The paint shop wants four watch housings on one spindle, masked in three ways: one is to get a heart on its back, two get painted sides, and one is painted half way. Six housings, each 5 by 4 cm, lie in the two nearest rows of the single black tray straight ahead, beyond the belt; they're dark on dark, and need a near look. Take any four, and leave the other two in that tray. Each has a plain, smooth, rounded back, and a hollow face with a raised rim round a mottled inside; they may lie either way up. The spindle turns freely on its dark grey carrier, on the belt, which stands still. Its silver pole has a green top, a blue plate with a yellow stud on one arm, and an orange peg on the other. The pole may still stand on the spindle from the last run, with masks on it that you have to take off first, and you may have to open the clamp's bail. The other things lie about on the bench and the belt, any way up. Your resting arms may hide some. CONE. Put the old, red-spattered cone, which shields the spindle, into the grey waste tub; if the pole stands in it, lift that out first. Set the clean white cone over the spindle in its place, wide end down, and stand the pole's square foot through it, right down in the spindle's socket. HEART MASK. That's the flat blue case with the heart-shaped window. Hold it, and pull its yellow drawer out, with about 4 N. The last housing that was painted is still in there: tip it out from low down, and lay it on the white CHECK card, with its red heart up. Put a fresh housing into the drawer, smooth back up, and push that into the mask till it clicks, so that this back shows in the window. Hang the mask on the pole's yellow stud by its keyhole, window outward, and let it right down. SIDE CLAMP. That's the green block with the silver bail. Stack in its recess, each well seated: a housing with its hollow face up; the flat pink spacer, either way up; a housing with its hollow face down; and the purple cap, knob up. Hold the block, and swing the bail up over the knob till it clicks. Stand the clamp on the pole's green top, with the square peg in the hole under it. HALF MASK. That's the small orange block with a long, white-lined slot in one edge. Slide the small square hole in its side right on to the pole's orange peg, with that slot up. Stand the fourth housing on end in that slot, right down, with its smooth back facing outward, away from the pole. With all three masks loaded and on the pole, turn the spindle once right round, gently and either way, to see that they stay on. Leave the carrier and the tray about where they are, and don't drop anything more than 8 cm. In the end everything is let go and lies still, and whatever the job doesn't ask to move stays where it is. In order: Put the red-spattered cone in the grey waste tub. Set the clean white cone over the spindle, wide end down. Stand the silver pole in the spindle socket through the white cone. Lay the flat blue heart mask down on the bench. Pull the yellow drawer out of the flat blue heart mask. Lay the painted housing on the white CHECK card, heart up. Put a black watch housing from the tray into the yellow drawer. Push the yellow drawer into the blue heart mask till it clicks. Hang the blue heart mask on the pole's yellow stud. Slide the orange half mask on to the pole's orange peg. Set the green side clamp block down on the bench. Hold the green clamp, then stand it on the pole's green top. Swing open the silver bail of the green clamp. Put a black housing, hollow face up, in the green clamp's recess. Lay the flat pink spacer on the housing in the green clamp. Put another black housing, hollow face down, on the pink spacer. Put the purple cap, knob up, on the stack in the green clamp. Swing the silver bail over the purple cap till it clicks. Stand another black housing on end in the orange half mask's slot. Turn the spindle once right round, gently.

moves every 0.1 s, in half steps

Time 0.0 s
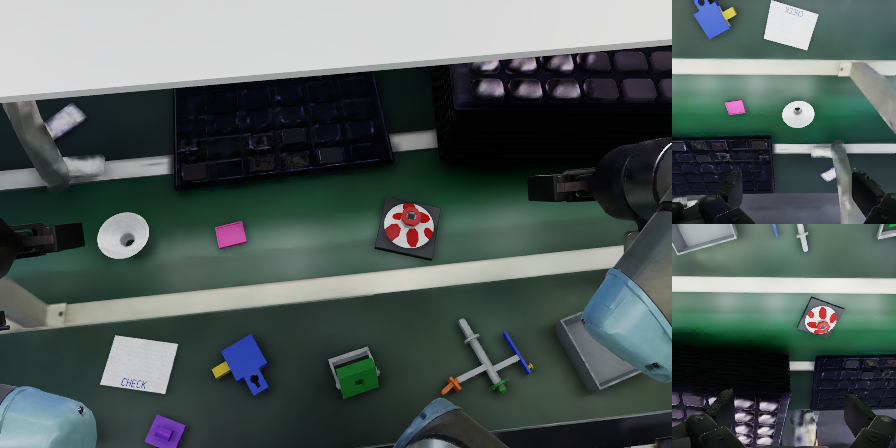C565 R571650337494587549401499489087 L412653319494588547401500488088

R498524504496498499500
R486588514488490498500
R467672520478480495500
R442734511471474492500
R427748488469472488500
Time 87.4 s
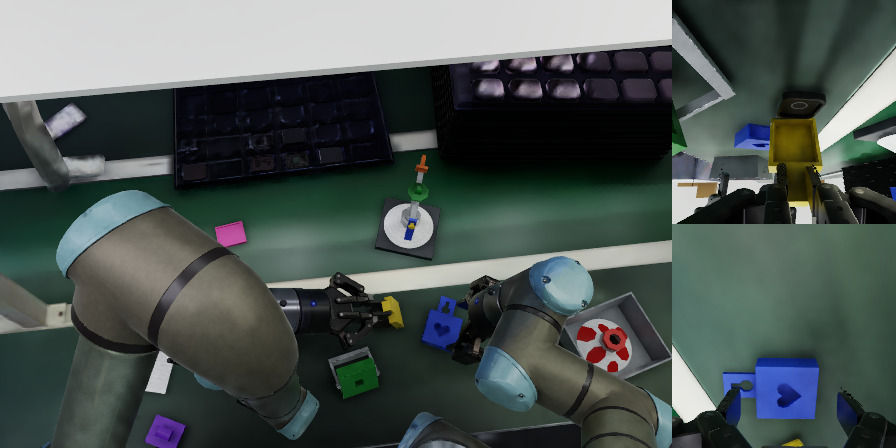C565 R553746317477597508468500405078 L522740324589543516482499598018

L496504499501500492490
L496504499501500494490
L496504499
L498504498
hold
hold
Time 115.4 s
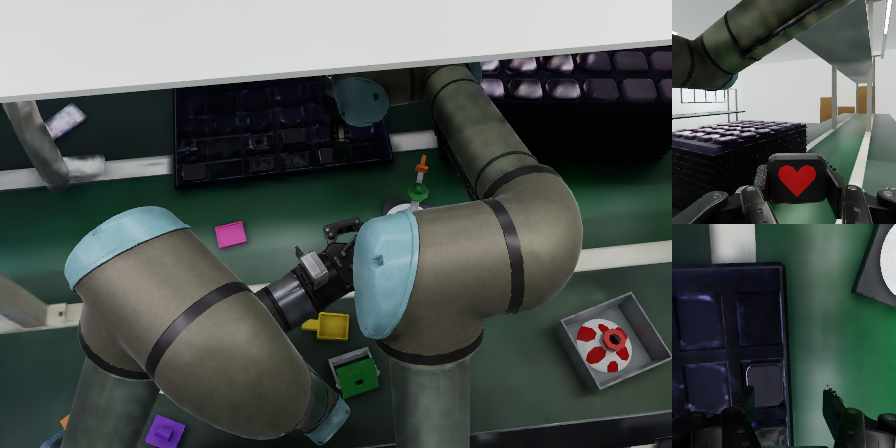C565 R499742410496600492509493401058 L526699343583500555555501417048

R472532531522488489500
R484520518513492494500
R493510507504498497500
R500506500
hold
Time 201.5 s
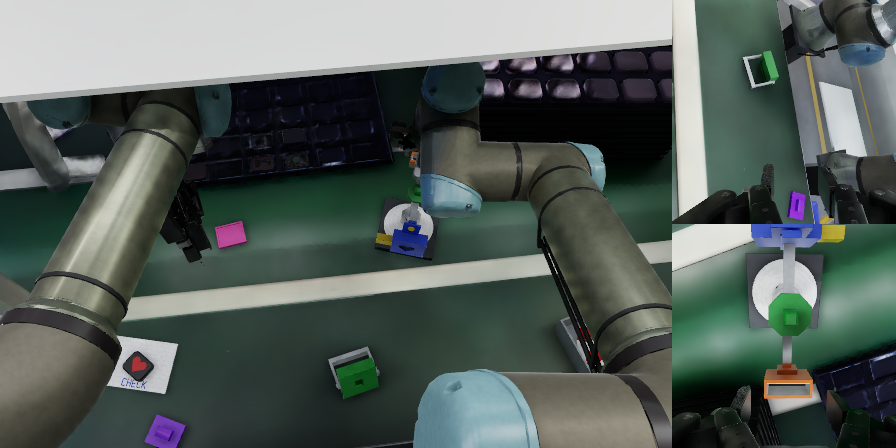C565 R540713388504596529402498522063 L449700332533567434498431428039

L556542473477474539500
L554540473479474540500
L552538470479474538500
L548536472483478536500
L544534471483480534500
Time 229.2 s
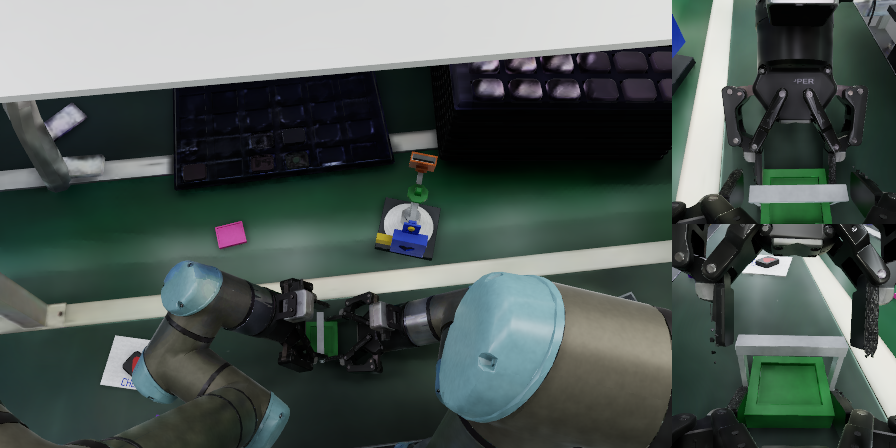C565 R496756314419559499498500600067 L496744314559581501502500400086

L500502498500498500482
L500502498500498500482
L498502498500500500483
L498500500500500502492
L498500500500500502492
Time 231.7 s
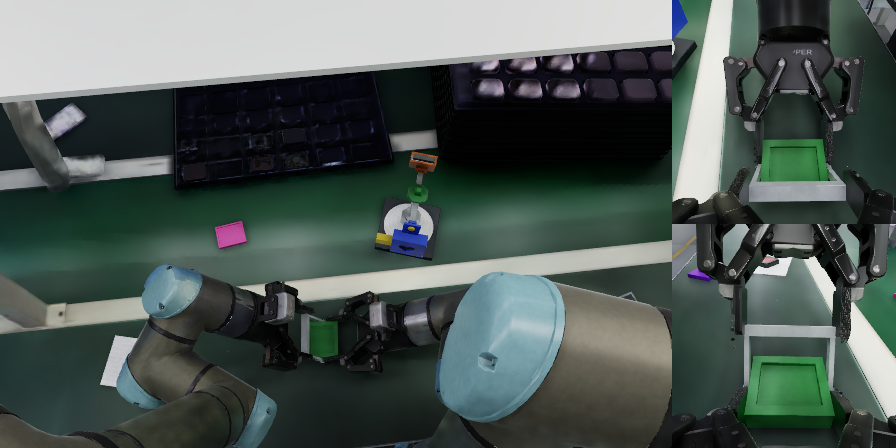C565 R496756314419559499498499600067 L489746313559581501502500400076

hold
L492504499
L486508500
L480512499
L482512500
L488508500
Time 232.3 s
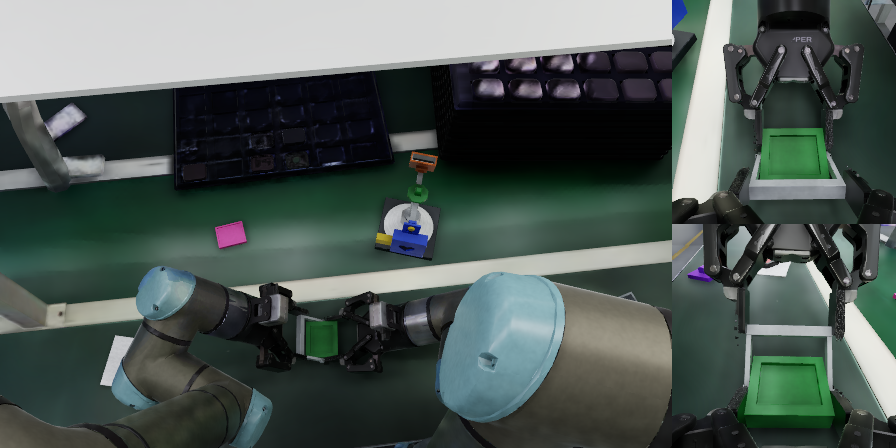C565 R496756314419559499498500600067 L486748313559581501502500400076

L490508501
L490510501
L490510501
L492510499
L492508499
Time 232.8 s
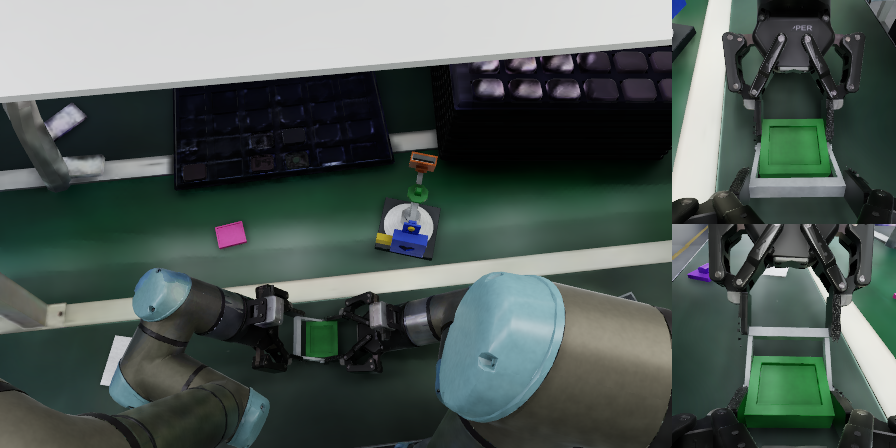C565 R496756314419559499498500600067 L485750313559581501502500400076

L492510499
L492508501
L494508499
L494508499
L496508499
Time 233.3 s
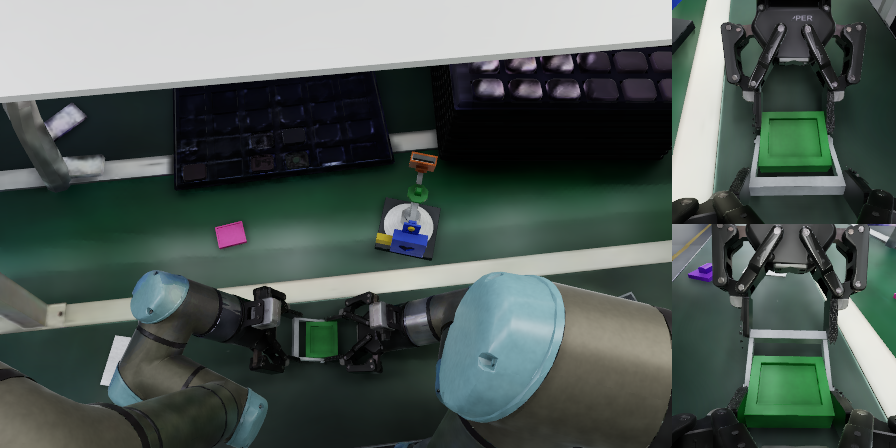C565 R496756314419559499498500600067 L483752313559581501502500400076

L496508501
L496506501
L496504501
L496502499
L496504499
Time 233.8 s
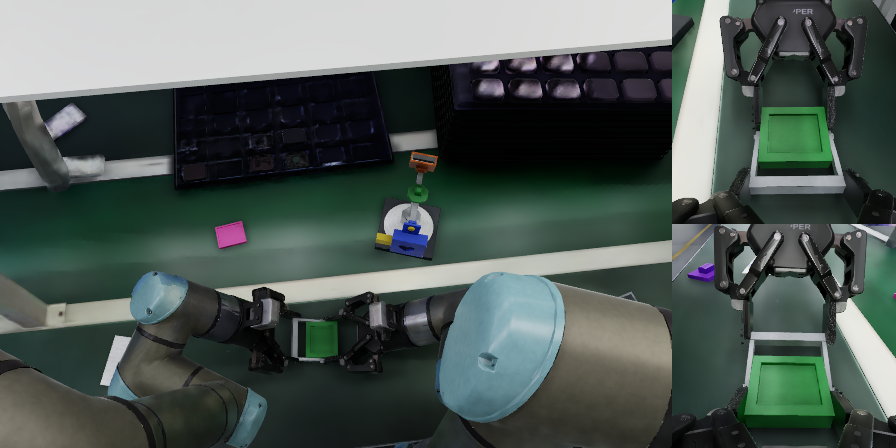C565 R496756314419559499498500600067 L483753313559581501502500400076

L496506499
L496506501
L498506500
L498506500
L496506499
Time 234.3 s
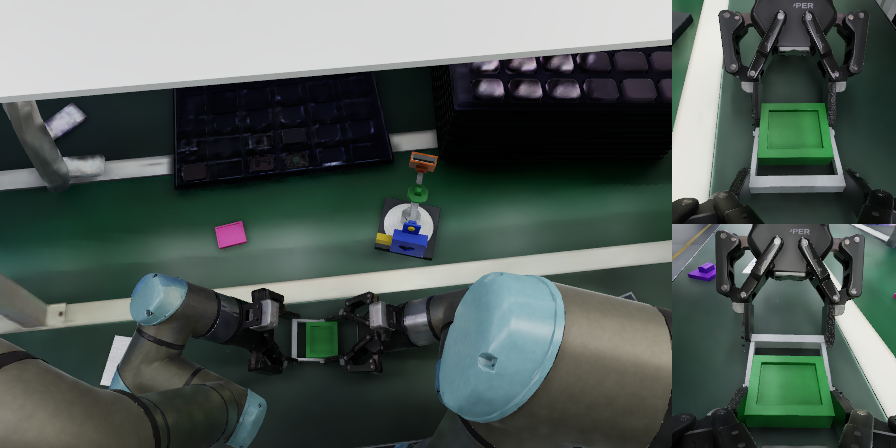C565 R496756314419559499498500600067 L482754313559581501502500400076

L496506501
L496504501
L498504500
hold
hold
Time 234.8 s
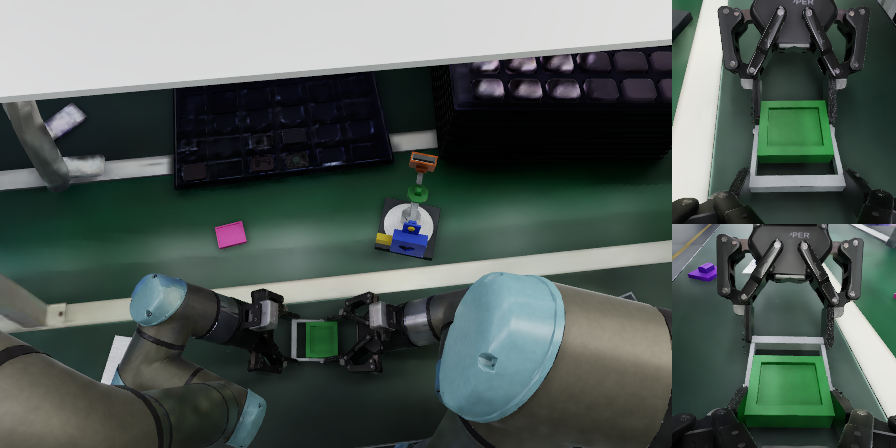C565 R496756314419559499498499600067 L482755313559581501502500400076

hold
L498500500500500500514
L498500500500500500512
L498500500500500500512
hold
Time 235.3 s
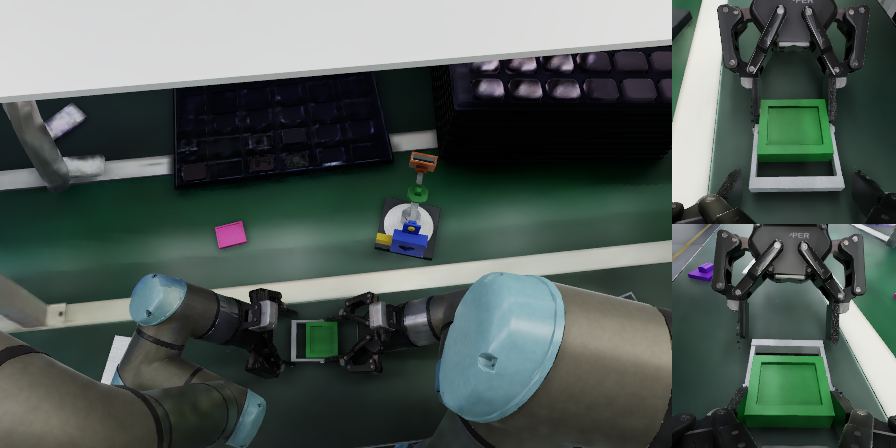C565 R496756314419559499498500600067 L482755313559581501502500400088

L476466501
L452436500
L460440501
L486474500
hold
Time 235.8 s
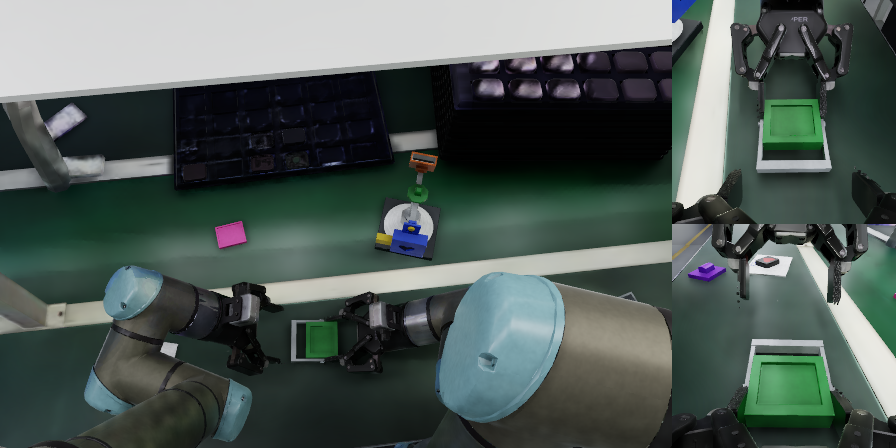C565 R496756314419559499498500600067 L476747313559581501502500400088

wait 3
L499502508
L500504530499498504500
L500506561501496508500
L500510593500496514500
L499512619499496520500
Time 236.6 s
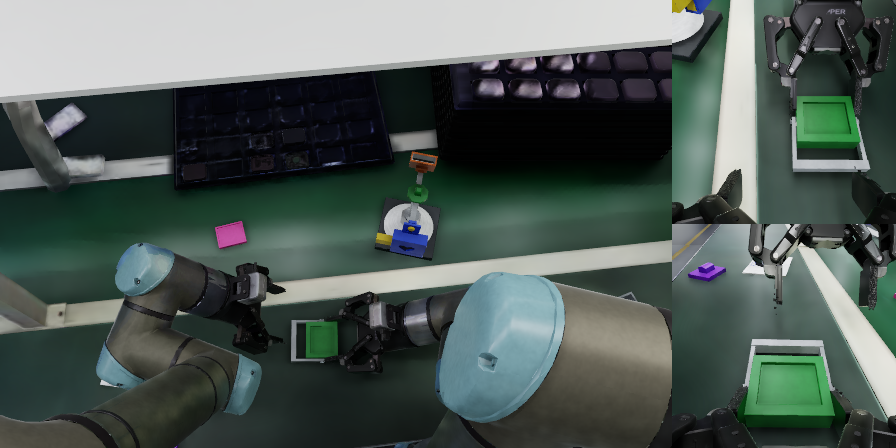C565 R496756314419559499498500600067 L476748325554584502504500400088

L494512640497494524500
L490510654499494526500
L485508661498494528500
L480504667498494530500
L474500666498494530500
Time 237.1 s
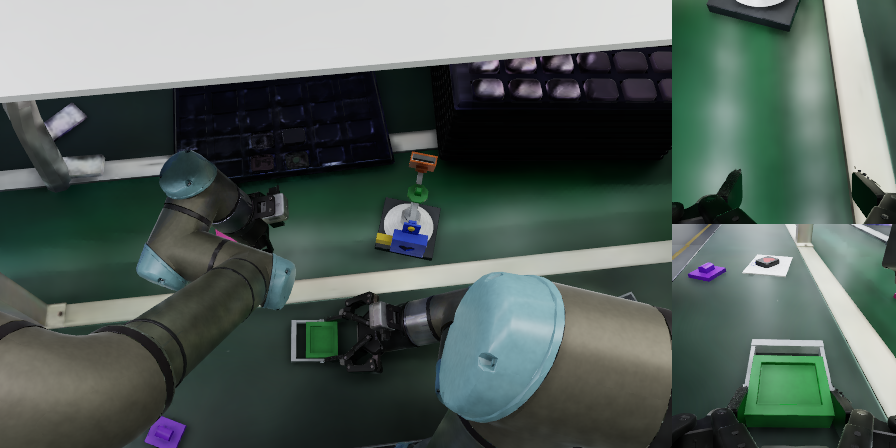C565 R496756314419559499498500600067 L473750361534594503509500400088

L471496662498494530500
L466492653496496530500
L464488640496496530500
L461484626496496528500
L464484608499496526500
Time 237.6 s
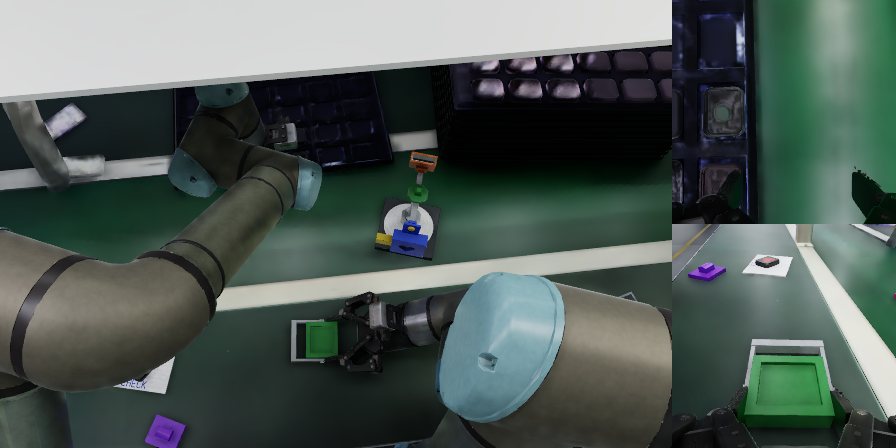C565 R496756314419559499498500600067 L466747393512599502512500401088

L466484592497498522500
L468486573498500518500
L475488553498500514500
L484494530499500508500
L494498513
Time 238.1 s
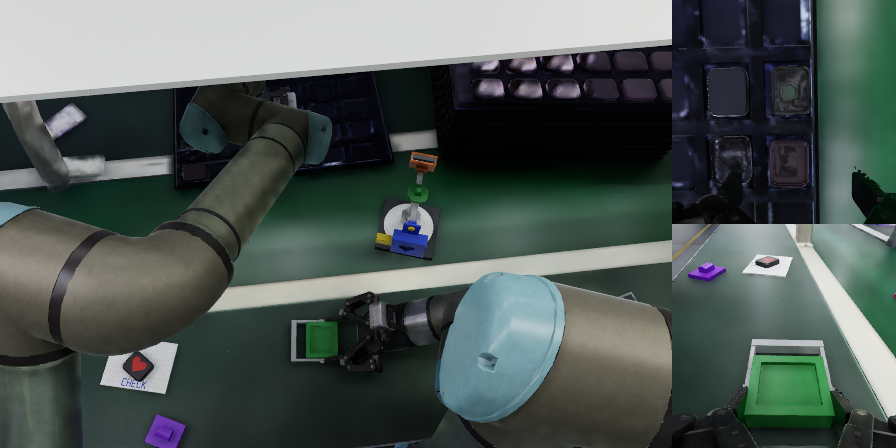C565 R496756314419559499498500600067 L460745407500600500512500401088

hold
hold
hold
hold
L500508500500500500464
L500514502500500500464
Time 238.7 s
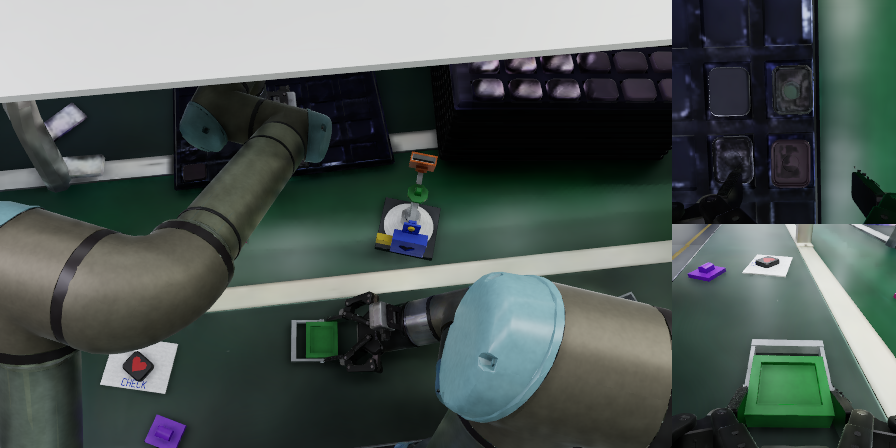C565 R496756314419559499498500600067 L460745407500600500512500401080

L502518502500502500465
L502516502500502500480
L502514502
L502512502
L500512500
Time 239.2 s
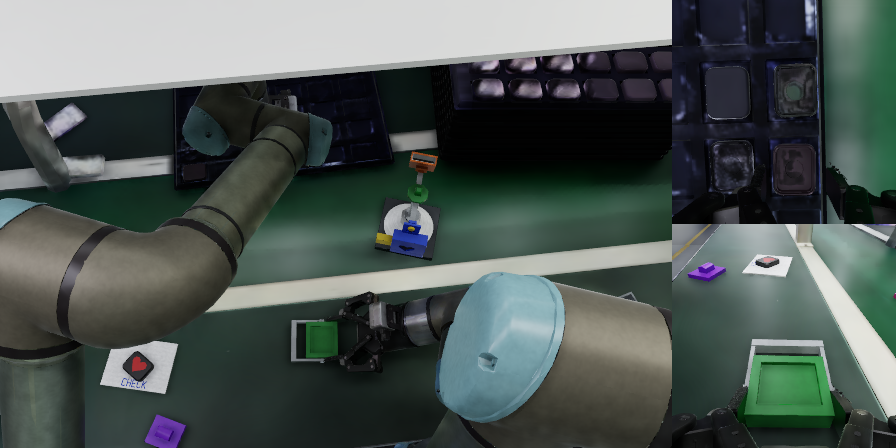C565 R496756314419559499498500600067 L460749408500600500512500401052

L500510500
L500510500
L500510500
L500510498
L500508498
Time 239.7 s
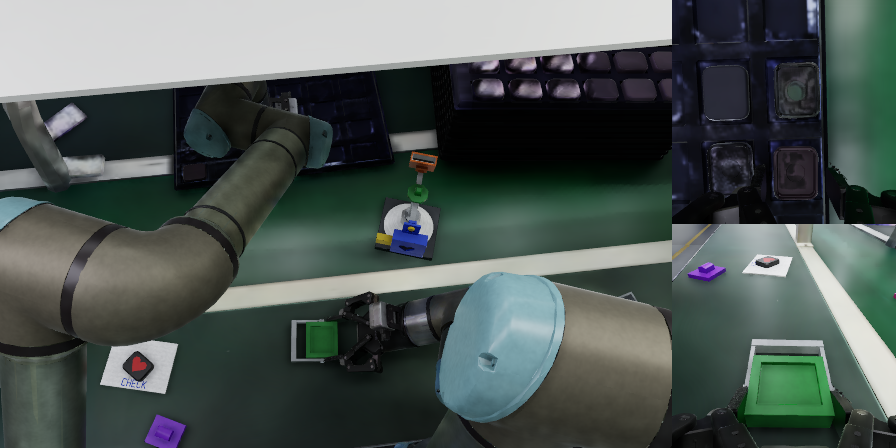C565 R496756314419559499498500600067 L460750408500600501511500401052

L500508498
L500508500
L500508500
L500508500
L500506498
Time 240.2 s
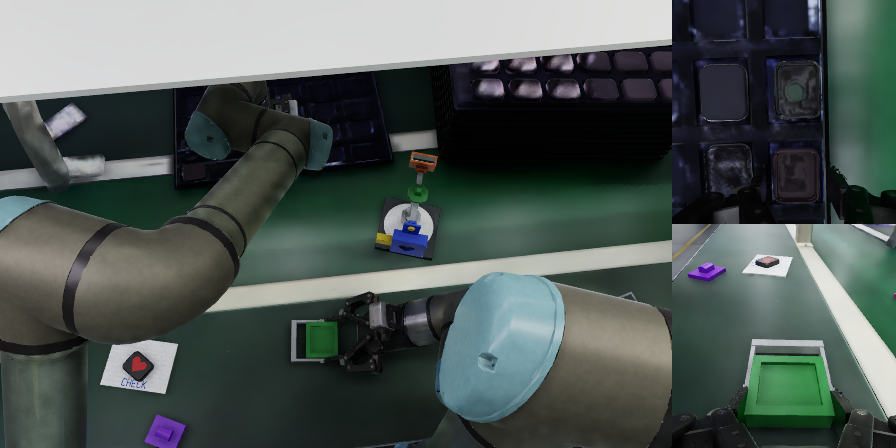C565 R496756314419559499498500600067 L461752408500600501511500401052

L500506498
L500506498
L502506500
L500508500
L500508500
